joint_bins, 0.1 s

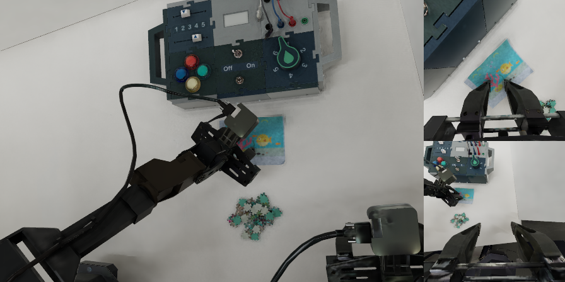R joints 14 -49 57 -6 51 9, 212 -258 247, 50 7 -86, 13 -99 -1, 68. L joints -42 31 21 0 18 -1, 342 -13 16, 24 -23 -94, -66 -75 1, 30. Camera 292 -200 859, 7 29 -95, 2 -96 -29

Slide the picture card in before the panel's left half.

128 128 128 128 128 128 255 129 127 129 127 128 131 112
